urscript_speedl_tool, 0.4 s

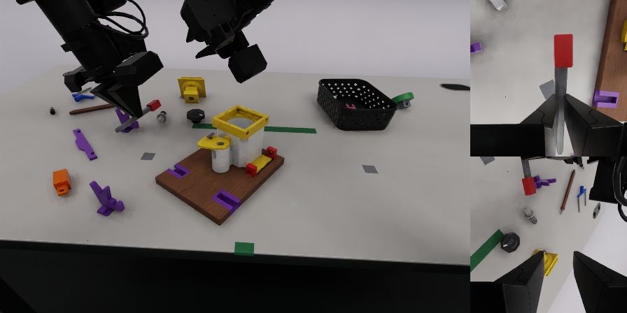R -61 107 455, -63 63 45, -53 -77 35, 28. L -176 210 410, 33 94 6, 85 -26 -46, 8. Camera 301, 1 60 80, 100 -2 0

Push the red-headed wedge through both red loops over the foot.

speedl(in_tool([0.000, 0.000, 0.000, 0.00, 0.00, 0.00]), a=5) # right
rq_move(171) # right
speedl(in_tool([0.068, 0.026, -0.039, -0.49, -0.01, 0.52]), a=5) # left
rq_move(255) # left
